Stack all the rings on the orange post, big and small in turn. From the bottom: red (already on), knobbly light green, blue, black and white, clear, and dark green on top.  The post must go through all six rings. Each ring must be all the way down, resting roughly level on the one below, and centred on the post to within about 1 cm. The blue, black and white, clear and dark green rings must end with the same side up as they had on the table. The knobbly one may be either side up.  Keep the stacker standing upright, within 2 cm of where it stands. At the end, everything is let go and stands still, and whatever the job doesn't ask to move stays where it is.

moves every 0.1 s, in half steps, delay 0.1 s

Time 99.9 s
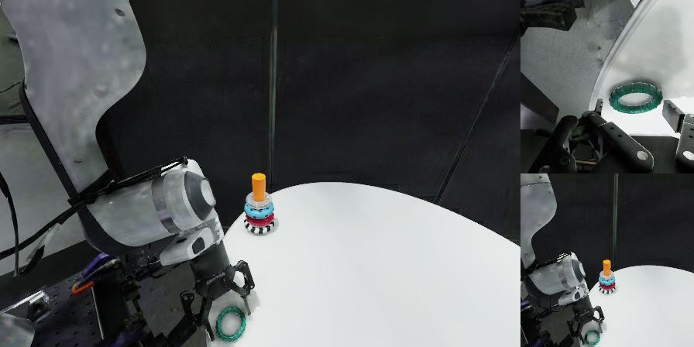C527 R485612301532582452583500556077e425454310

hold
hold
hold
hold
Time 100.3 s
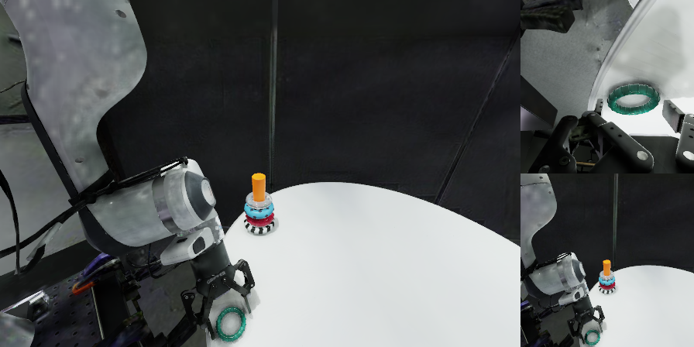C527 R485612302533582453583500556077e425454311

hold
R499500499499500501474
R497500500499500501474
R497500500499500501477
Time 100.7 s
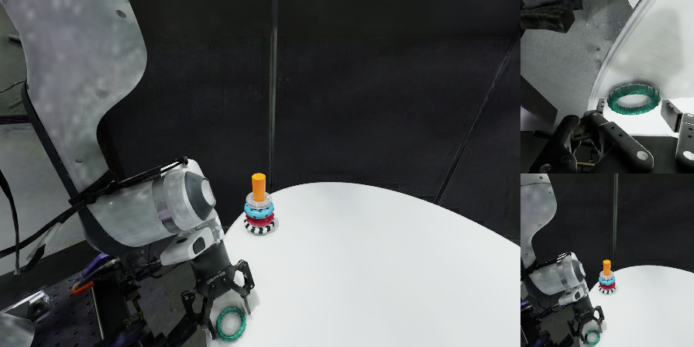C527 R485613301532582453583500556069e425454311

R500498500499500501486
R499500499499500501487
R499500499499498501487
R499476501499498501487
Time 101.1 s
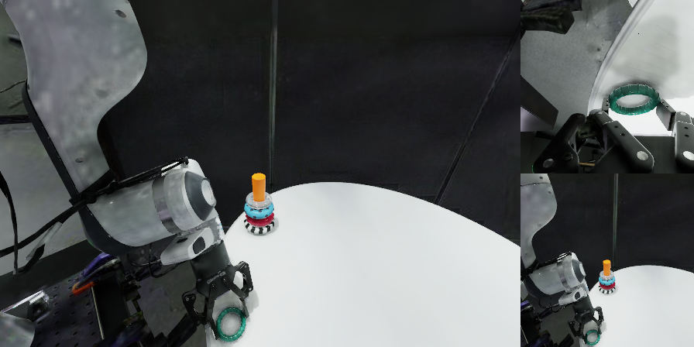C527 R485613302532582453583500555064e424454311

R499452501
R503416521e437448460
R506382538e413432444
R507364565
